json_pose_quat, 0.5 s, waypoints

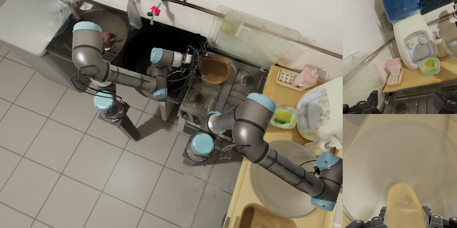R 71 -907 230, 0 0 -100, 82 57 0, 59. L 386 -178 353, 34 -90 -28, -90 -23 -37, 88. Camera -233 -225 1369, 27 12 -96, 41 -91 0
{"right": {"position": [0.071, -0.907, 0.230], "rotation": [0.003, -0.464, -0.886, 0.000], "gripper": 0.059}, "left": {"position": [0.386, -0.178, 0.353], "rotation": [0.235, 0.556, -0.576, 0.551], "gripper": 0.088}}

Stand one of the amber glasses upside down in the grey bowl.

{"right": {"position": [0.070, -0.911, 0.190], "rotation": [0.002, -0.464, -0.886, 0.000], "gripper": 0.018}}
